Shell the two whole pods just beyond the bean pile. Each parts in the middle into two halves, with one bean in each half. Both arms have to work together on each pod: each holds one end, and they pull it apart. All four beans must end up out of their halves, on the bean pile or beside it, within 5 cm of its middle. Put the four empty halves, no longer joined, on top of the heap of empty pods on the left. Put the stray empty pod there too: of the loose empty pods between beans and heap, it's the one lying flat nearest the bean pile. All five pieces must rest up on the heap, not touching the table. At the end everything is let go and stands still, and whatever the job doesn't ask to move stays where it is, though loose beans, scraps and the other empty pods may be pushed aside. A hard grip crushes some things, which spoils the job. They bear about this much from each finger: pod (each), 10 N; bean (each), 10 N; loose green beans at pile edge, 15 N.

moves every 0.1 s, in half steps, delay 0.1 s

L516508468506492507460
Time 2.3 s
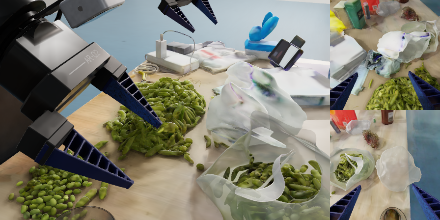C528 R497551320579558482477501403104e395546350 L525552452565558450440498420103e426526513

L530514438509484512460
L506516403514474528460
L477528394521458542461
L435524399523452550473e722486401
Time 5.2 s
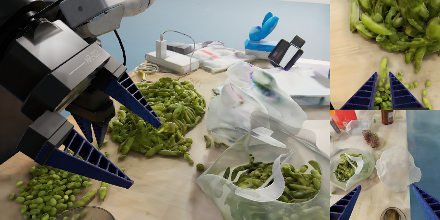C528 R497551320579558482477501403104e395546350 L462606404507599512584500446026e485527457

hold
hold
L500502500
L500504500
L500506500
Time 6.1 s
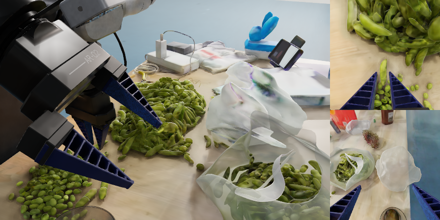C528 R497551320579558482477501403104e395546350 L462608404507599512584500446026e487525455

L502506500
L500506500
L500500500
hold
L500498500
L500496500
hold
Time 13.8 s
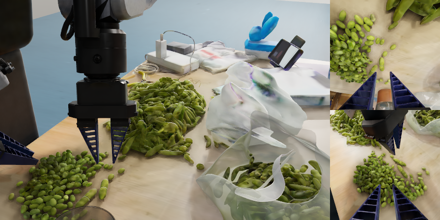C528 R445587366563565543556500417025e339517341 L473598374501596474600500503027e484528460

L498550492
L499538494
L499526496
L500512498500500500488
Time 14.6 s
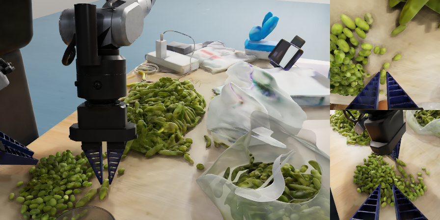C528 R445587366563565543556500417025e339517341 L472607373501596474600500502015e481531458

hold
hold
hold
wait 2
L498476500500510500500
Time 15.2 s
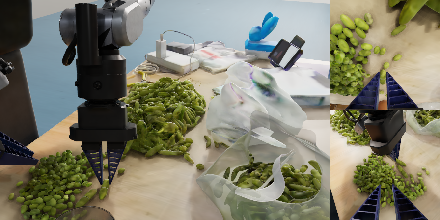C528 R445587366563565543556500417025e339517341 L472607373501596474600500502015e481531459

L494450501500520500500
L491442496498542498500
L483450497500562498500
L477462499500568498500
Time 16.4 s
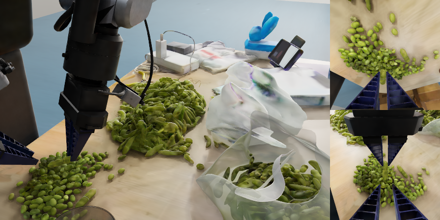C528 R445587366563565543556500417025e339517341 L457594374478597485556500417015e489521450

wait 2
R511514512500506500500
R521526522500512500500
R526530527502512500500e515530523
R528532525502510500500e521528512
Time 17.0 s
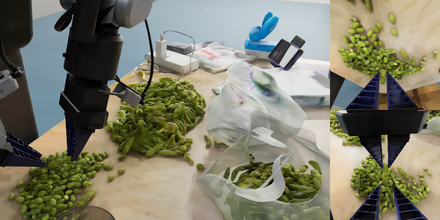C528 R448590368565565539552500414025e340521346 L457594374478597485556500417015e489521450

R521526520
R516518515
R509510504500500500487
R502504502500500500487
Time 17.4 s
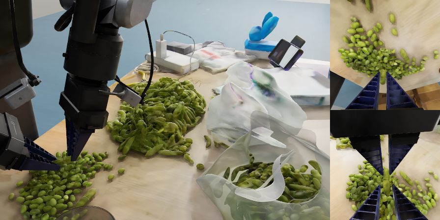C528 R452594371567564538549500413022e343525348 L457594374478597485556500417015e489521450

R498502500500500500493
hold
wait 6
R495502497 L502500500
R490502494 L504500501
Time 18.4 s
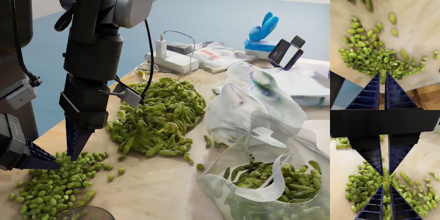C528 R452595372567564538549500413015e343525347 L457594374478597485556500417015e489521450

R486502493 L507500503
R486502493e494484473 L509500502
R483494479e492474455 L505502497500524500500
R477488470 L502502491500550500500
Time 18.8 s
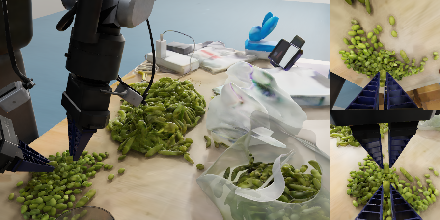C528 R449595370567564538549500413015e342521344 L458594375478596486552500415015e489520449

R470484455 L503504487502574498500
R464484446500498500500 L501506485503592497500
R470488453e499438429 L503504483501594485500
R478492464 L501502485499594476500
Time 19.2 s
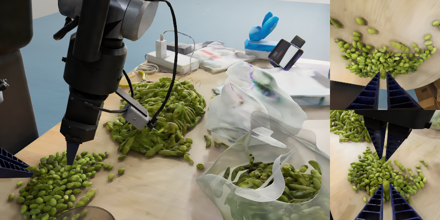C528 R443592362567564539550501413015e339512333 L457595372476597500495498400015e487515435

R489496486 L493500487491596469500
R497498495 L491498488485594466500
R502498498e509490478 L484498493475594471500
Re511488475 L480496494470594474500
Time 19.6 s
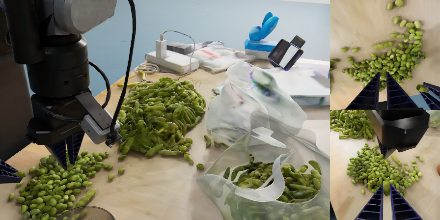C528 R441591358566564539550501413015e340506327 L457595368500600499431499428015e485510425

R502498502 L482498500462590477500
R504498499 L478496501457590483500e539506569
R503498497 L480498510455582491500e544512599
L474500512453574500500
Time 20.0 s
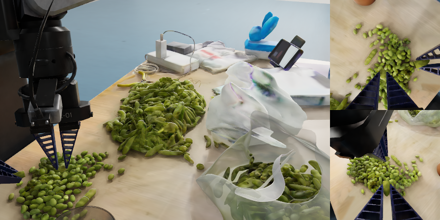C528 R441591358566564539550501413015e341505324 L454593366505594466401501487015e491508435

L485504516458542503500
L489504515462512506500
Re508494488 L490506510481502506500
Re506494489 L490506510
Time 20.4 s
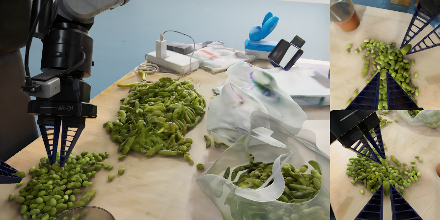C528 R441591358566564539550500413015e341505324 L452593367492579440401501514015e496511455

L516476517510500498500e514472497
L536452533523500495500e530434489
L560440551538474496500
L571446573551450497500
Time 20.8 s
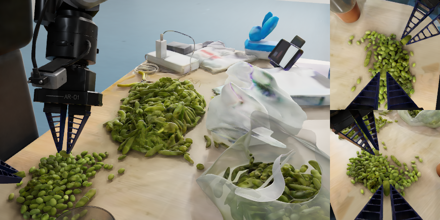C528 R441591358566564539550500413015e342505323 L456588374494587451400499509015e499505455

R512506528500496500500 L565460574552438503500
R522514557498494500500 L559470567548428506500
R525510560493494514500 L555478564544424513500e501500504
R520508547484494528500e525590577 L554482560537422519500e501510524
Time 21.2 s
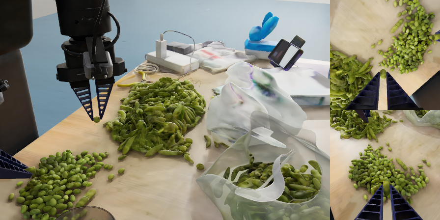C528 R442594365563567539553500415015e343513329 L468581391505599488408500462015e501496450

R524494526475496534500 L551490565530414524500
R517490521470498543500 L551490565523412524500
R516488519469498546500 L549494567514412517500
R517490521467498548500e678598527 L549496567506410511500
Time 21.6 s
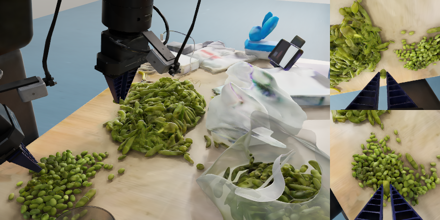C528 R444596370538589526554501416015e357532340 L478579405489599507448500415015e502497461

R517490523467496546500e728552447 L546498570501410506500e486504617
R517496521467494546500 L548498571498410502500e475502622
R513506501467492538500e764422384 L547502576498410502500
R509510484466494534500e708420449 L550504579500410502500
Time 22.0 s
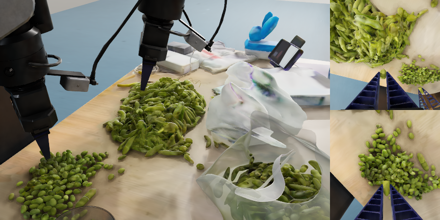C528 R445595377507599510555505416015e397540331 L489578419483599497514500401015e499495484

R512506479477496517500e612448486 L554512589500410500500
R509502492492498502500 L559518596500412500500
L555528595500440502500
Re521476485 L553536585500466500500e465498544
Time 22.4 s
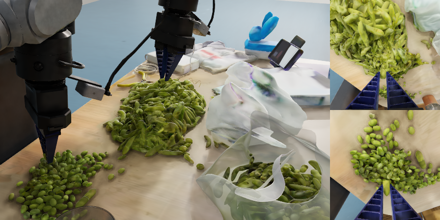C528 R446596375495600497556500417015e421530325 L501581437488598488569499428015e490489504

Re529470482 L536540556500484500500e478516521
R503498495 L519542531
L506524509
Re513486493 L499508506
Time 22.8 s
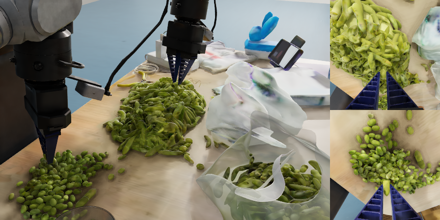C528 R446596374496600497556500417015e424527323 L508588447489598486576499435015e486491509

Re515484493
hold
hold
hold
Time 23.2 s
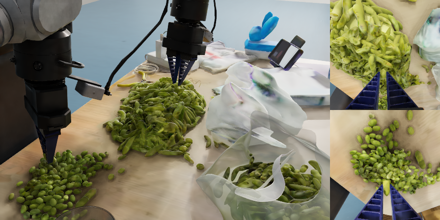C528 R446596375496600497556500417015e425526323 L508589447489598486576499436015e486491509

hold
hold
hold
hold
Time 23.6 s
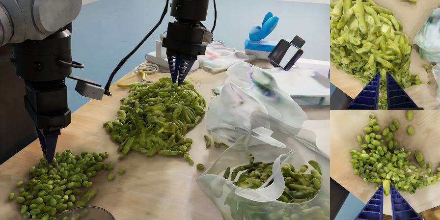C528 R446596375496600497556500417015e425525322 L508589448489598486577499436015e486491509

R522470506503500495500 L500500500502500500509
R543440511508500490500 L500500500500500500509
R575432545519498473500 L502476500500500500506
R588440575527496464500e536464494 L504454501
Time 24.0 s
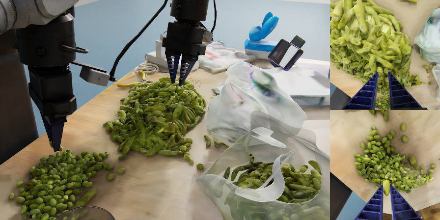C528 R452588377502600502556501417015e428523322 L507588448489598487577500436022e486490509

R588454598528496461500e536474505 L530428506500488498500
R588466598526496460500 L546416513500478500500
R580480608528496461500 L568432520500476498508
R576490608529496463500 L574456523500476498508
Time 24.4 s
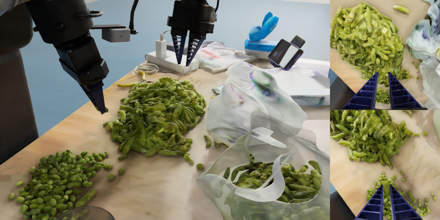C528 R472579397530593522559500419015e433521324 L513575450489598485583501444024e485483511

R573504609527496465500 L562478521502482498505
R575512609527496464500 L548486514500488498500
R570526608525496466500e470556560 L524494505500494500500
R567536604522498471500e468556570 L510496500
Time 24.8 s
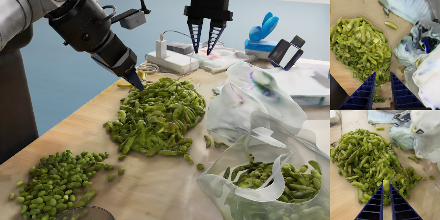C528 R489578421554573542561500421015e431528333 L524570454492598484589500454030e486482510

R556556590514500487500 L502498498
R549570575
R536564545
R521556520
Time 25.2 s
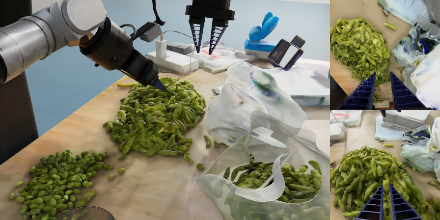C528 R500589439560564549562501422015e430535347 L525570454492598485589500455030e486482510

R507534505
R500512500
hold
hold
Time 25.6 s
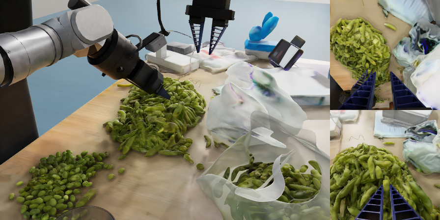C528 R502594441560564548562501421015e430536351 L525570454492599485589500454030e486482510

R500500500500500500509
R500500500500500500509
R500500500500500500506
hold
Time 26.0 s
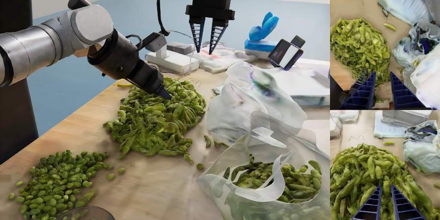C528 R502594441560564548562501421022e430536351 L525570454492599485589500454030e486482510

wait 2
R491476486
R482450473
R467434442
R456428417500502498500
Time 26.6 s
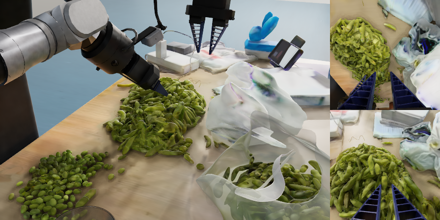C528 R499588436560565547562501421022e429535345 L525570454492599485589500454030e486482510

R446442401 L479498468
R438452401 L458498437498498500500
R436466393502504500500 L435498406
R438472393 L426500395497502503500
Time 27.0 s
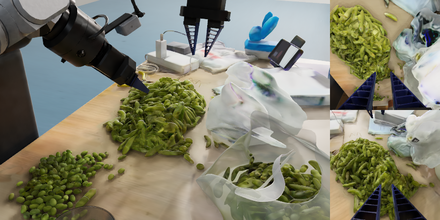C528 R488578414561565546560500420022e419530325 L520569445493598484590500457030e488483508

R434482393 L420500386495504503500
R433490390500504500500e388440418 L421502390
R430500392e379430430 L419506391e528560439
R428506395 L421510390497504503500e526568429
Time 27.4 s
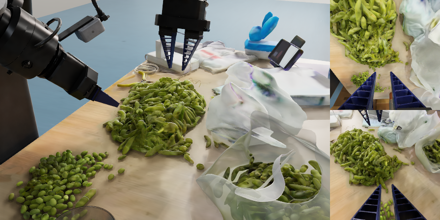C528 R475575391562564545559500419022e399518306 L504570422492598482590500457030e493490499

R421518400500504500500 L423514388495502503500
R412528406 L425518391
R407542428 L422528394497504503500
R410552442499504504500 L424534396
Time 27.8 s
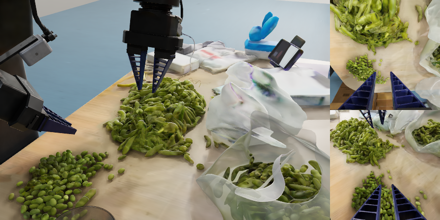C528 R459578372564563544557500418022e376501298 L489573399491597480590499456030e497503481

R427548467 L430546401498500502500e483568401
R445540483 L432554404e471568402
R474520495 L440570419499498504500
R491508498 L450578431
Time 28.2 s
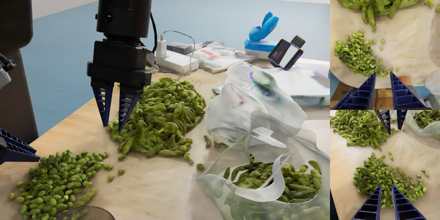C528 R446586366563564543556500417022e364496301 L475582377490597477590499456030e494515461

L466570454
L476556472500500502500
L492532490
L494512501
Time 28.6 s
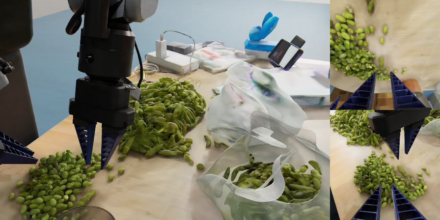C528 R445587366563564543556500417022e364496301 L469594368489597477590500457030e489522452

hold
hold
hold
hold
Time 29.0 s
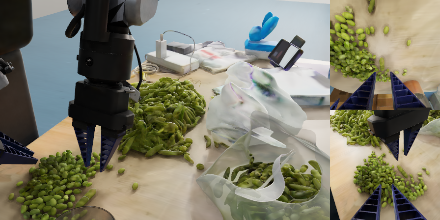C528 R445587366563564543556500417022e364496301 L469595368489597477590500457030e488522451

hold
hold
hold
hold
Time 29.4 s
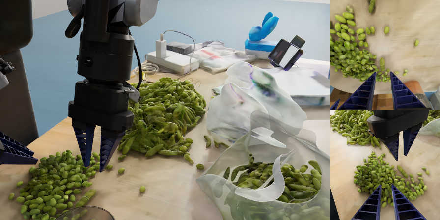C528 R445587366563564543556500417022e364496301 L469595368489597477590500457030e488522451

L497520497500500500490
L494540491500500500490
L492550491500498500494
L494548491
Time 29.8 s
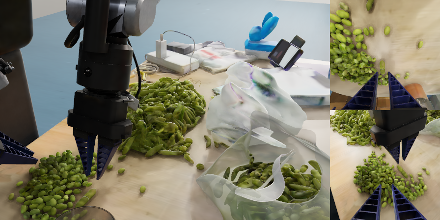C528 R445587366563564543556500417022e364496301 L468600367489597476590500457022e487524451

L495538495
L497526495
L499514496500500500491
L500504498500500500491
